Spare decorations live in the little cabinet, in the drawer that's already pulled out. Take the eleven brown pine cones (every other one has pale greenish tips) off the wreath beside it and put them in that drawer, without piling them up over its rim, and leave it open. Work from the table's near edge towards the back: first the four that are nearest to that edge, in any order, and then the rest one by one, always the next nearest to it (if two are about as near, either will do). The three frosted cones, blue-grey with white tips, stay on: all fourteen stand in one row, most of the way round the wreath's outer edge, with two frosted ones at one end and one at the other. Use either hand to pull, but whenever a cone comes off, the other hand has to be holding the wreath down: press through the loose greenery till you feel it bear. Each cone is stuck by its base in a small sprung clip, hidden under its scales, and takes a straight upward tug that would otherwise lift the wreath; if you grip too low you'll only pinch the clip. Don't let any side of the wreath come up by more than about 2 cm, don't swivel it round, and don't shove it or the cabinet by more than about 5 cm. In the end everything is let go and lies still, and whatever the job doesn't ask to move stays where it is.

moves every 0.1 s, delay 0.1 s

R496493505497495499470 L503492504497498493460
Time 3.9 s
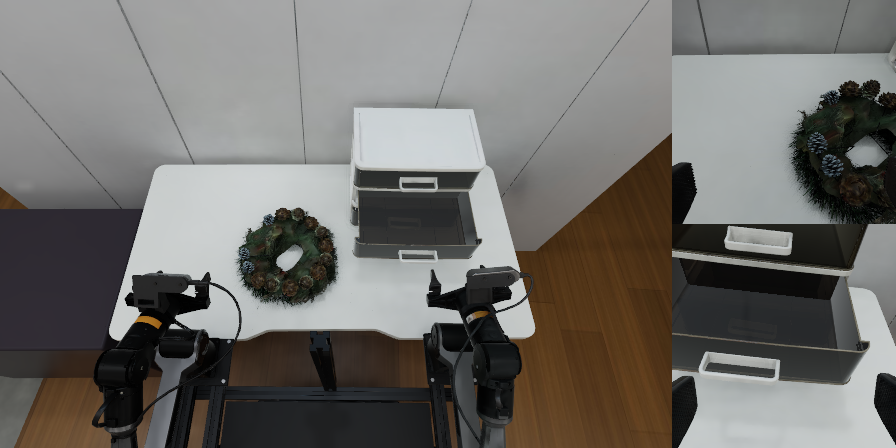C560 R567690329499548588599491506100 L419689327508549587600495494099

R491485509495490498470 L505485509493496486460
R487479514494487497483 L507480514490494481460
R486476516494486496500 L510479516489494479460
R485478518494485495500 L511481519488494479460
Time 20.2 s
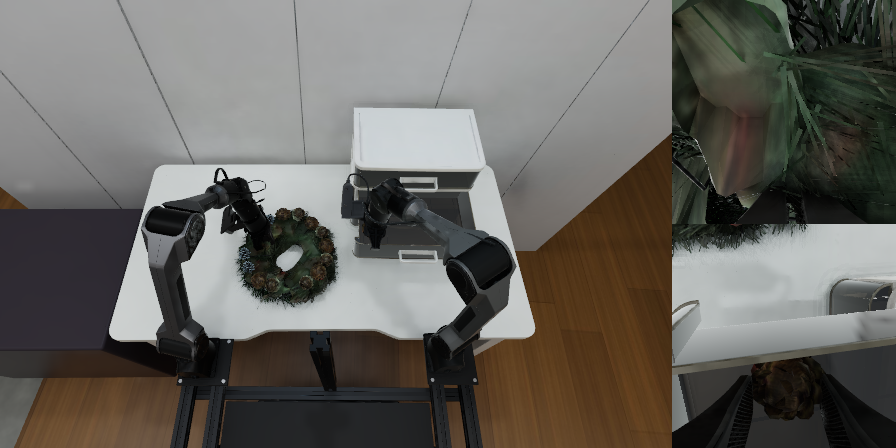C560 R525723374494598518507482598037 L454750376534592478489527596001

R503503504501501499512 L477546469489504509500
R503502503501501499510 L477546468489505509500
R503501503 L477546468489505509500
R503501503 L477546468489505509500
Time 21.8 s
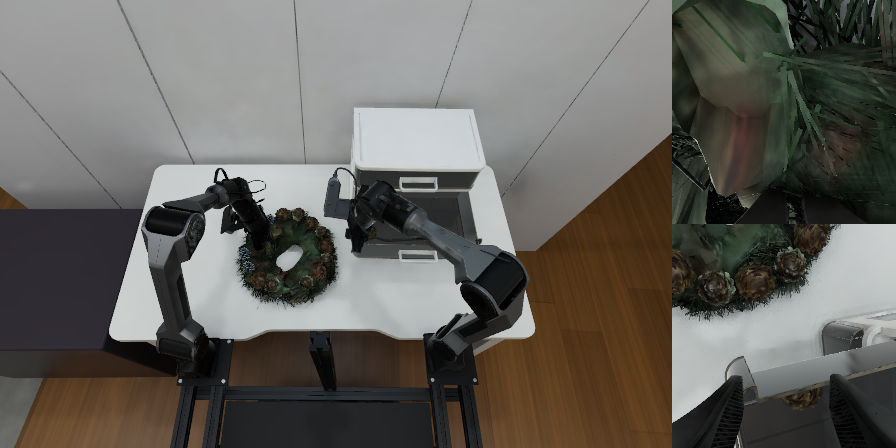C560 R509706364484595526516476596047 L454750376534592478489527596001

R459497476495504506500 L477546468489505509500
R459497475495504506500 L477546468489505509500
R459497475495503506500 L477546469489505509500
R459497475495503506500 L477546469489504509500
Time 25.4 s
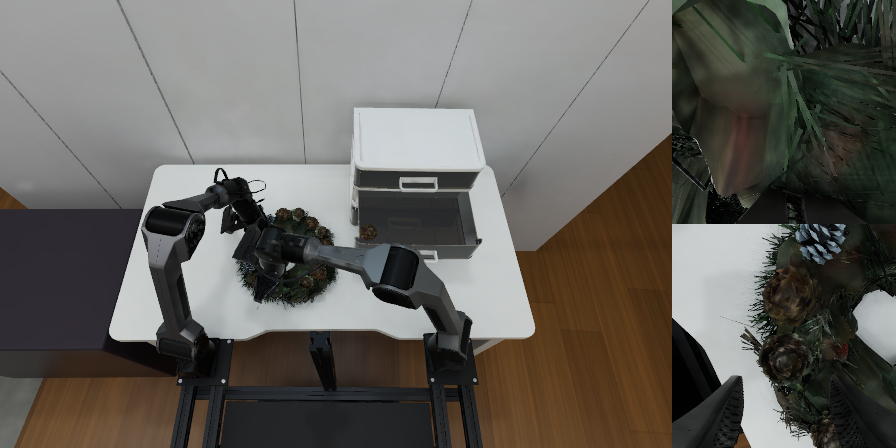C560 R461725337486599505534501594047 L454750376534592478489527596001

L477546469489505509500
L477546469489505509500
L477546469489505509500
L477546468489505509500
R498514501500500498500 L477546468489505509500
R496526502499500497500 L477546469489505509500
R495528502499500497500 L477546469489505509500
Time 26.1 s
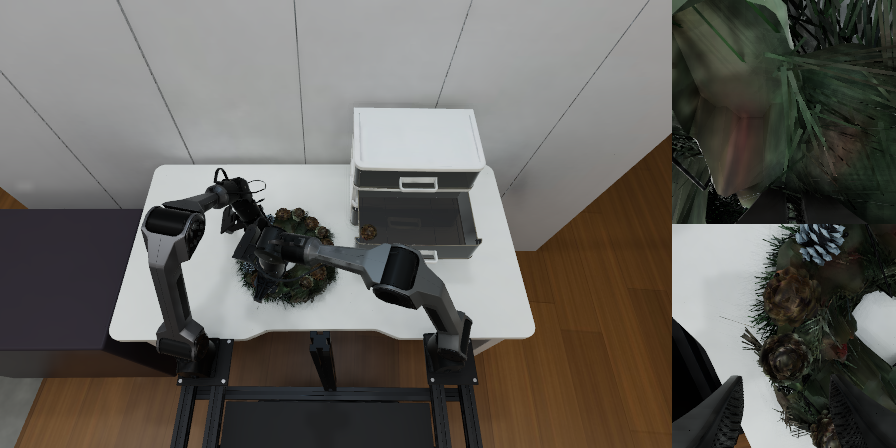C560 R461727337486599504534501594047 L454750376534592478489527596001

R494526502 L477546469489504509500
R494522503 L477546468489504509500
R495516503 L477546469489505509500
R498512502 L477546468489505509500
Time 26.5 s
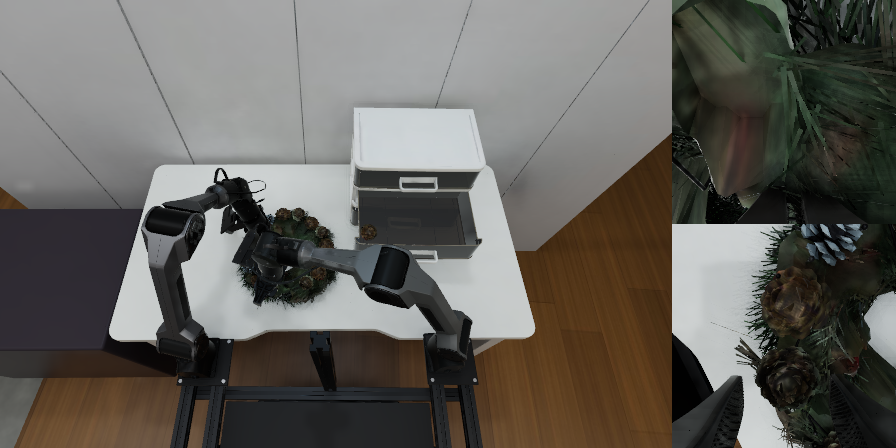C560 R459733338488599504534501594047 L454750376534592478489527596001

R500509501500501499460 L477546468489505509500
R500508501500500499460 L477546469489505509500
R500508501500501499467 L477546469489505509500
R500507501500500499470 L477546469489505509500
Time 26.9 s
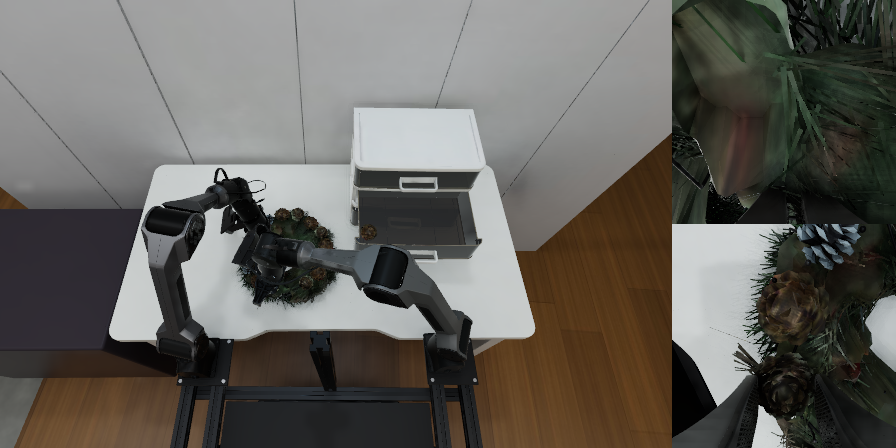C560 R459733338487599504534501594031 L454750376534592478489527596001

R500507501500500499470 L477546468489505509500
R500507500500500500470 L477546468489505509500
R500492500500501501490 L477546469489505509500
R500478500501501502490 L477546469489505509500
R500479500 L477546469489505509500
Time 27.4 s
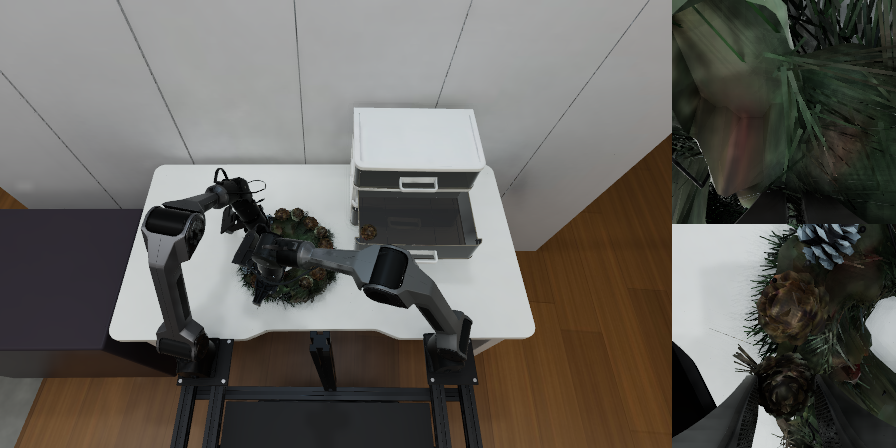C560 R459733338487599504534501594031 L454750376534592478489527596001

R500481500 L477546469489505509500
R499482500 L477546468489505509500
R499483500 L477546468489505509500
R499482500 L477546468489505509500
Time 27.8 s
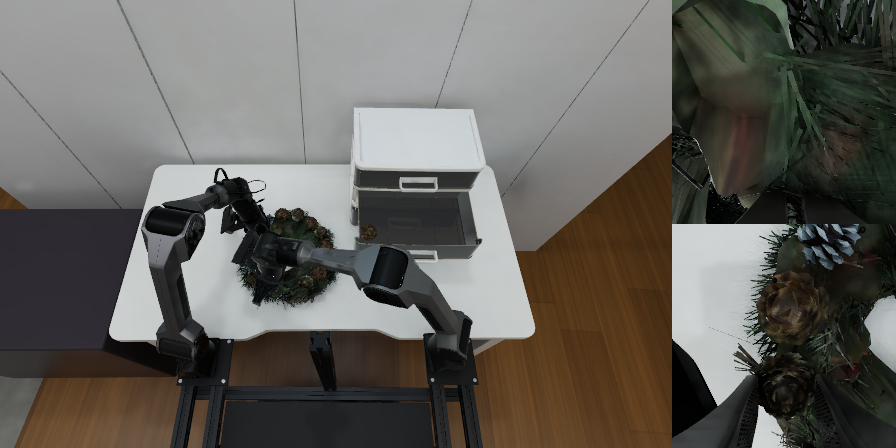C560 R459732338488599504534500594031 L454750376534592478489527596001

R499484500 L477546469489505509500
R498487500 L477546469489505509500
R498492500 L477546469489505509500
R501502500 L477546469489504509500
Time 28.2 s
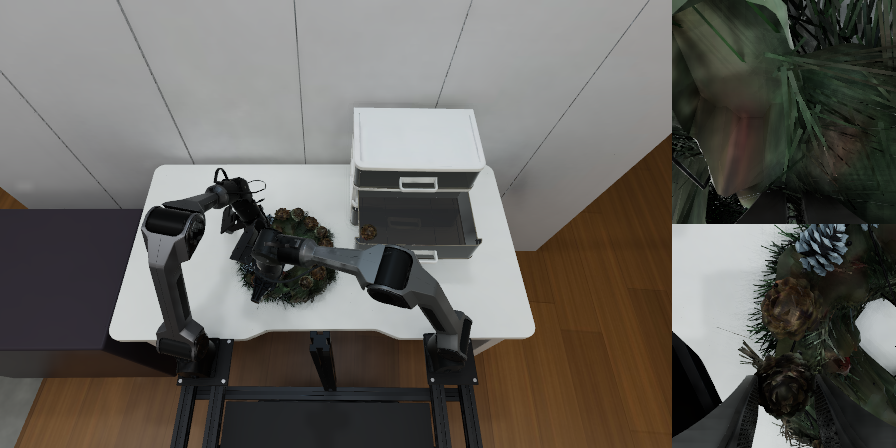C560 R458726338484599506534500594031 L454750376534592478489527596001

R503508500 L477546469489505509500
R503508500 L477546468489505509500
R503507500 L477546469489505509500
R502507500 L477546468489505509500
R501505500 L477546468489505509500
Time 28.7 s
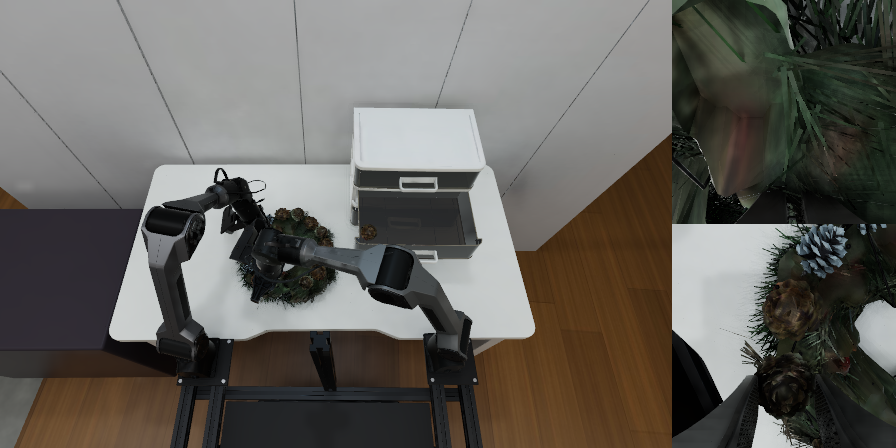C560 R459727338485599505534500594031 L454750376534592478489527596001

R501503501 L477546469489505509500
L477546469489505509500
L477546469489505509500
L477546469489505509500
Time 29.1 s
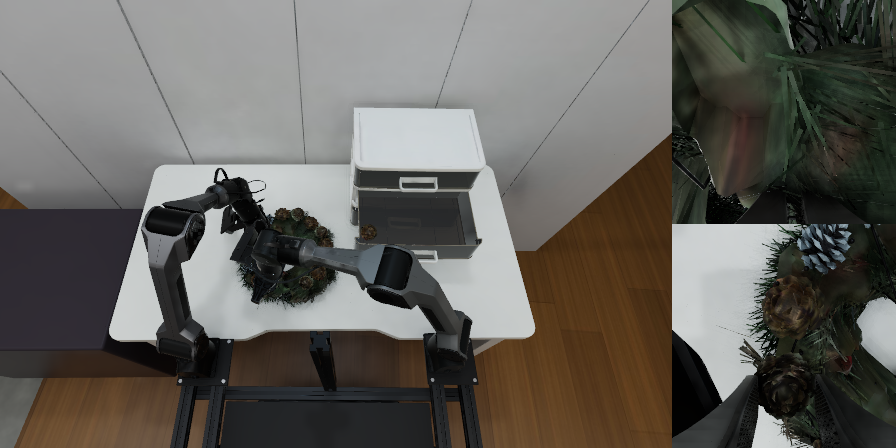C560 R459728338486599505534500594031 L454750376534592478489527596001

R507482503501503504490 L477546468489505509500
R515464506502506507490 L477546469489505509500
R527448512503511511490 L477546469489505509500
R534440518504515513490 L477546469489504509500
R537451520503516511490 L477546468489505509500
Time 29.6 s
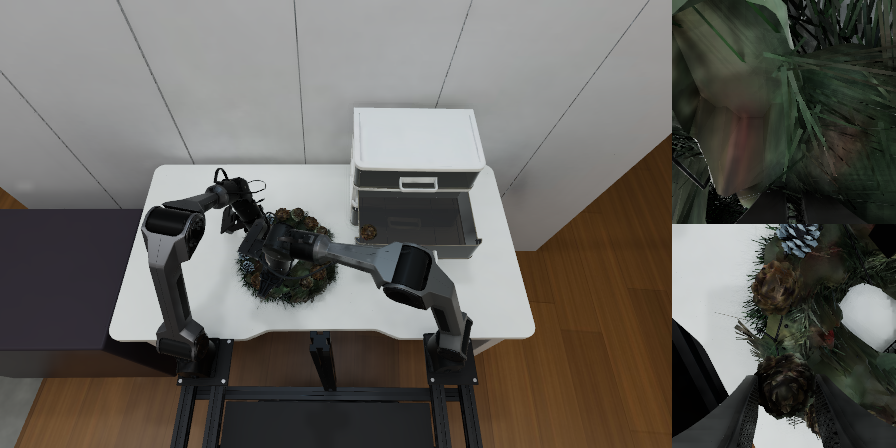C560 R467716340479597508543501590031 L454750376534592478489527596001

R536464519502516509490 L477546469489505509500
R535474518501516507490 L477546469489505509500
R535482518500519505490 L477546468489505509500
R536487518500522504490 L477546469489505509500
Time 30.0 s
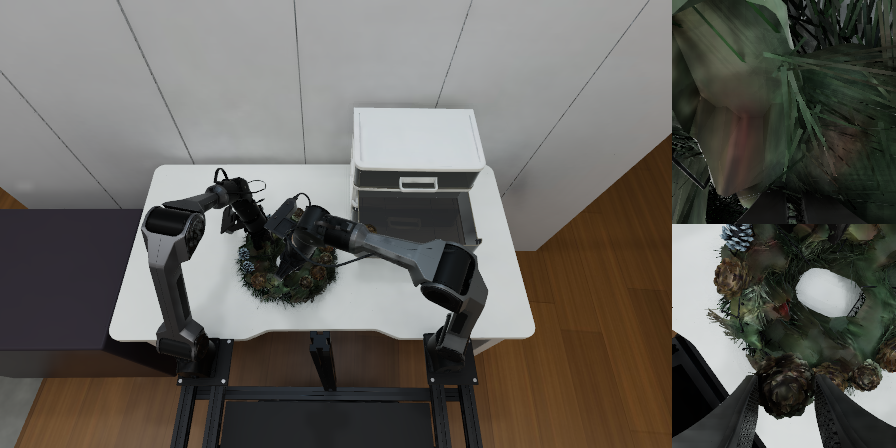C560 R479706345475596513559505581031 L454750376534592478489527596001

R537492519500523503490 L477546469489505509500
R539494520500522503490 L477546469489505509500
R540495520500522503490 L477546469489505509500
R540495520500522503490 L477546468489505509500
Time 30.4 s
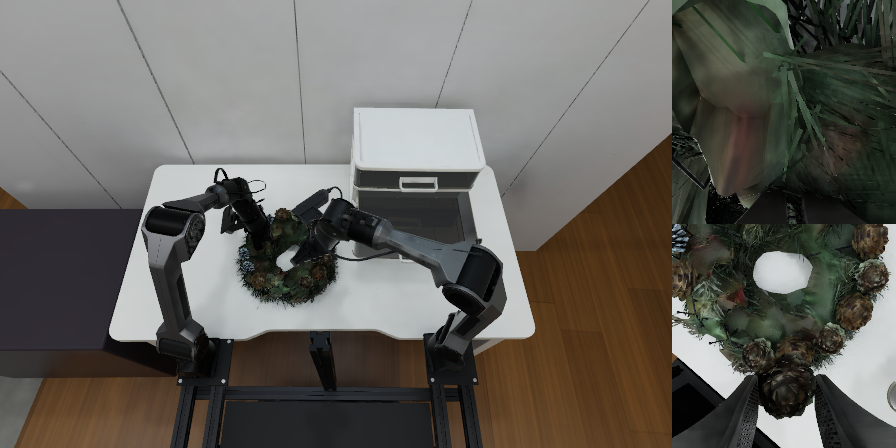C560 R492705350477596517578507563031 L454750376534592478489527596001

R540495520500522503490 L477546469489505509500
R540495520500522503490 L477546469489505509500
R541495520500522503490 L477546469489505509500
R541496520500522502490 L477546469489505509500
